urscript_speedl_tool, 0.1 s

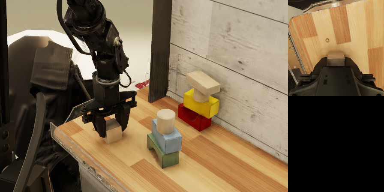R -58 403 537, 0 100 3, 87 -2 50, 29. Camera 432, 0 54 84, 100 0 0

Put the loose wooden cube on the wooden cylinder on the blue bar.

speedl(in_tool([-0.026, 0.019, -0.180, 0.04, -0.04, 0.43]), a=5)
rq_move(166)
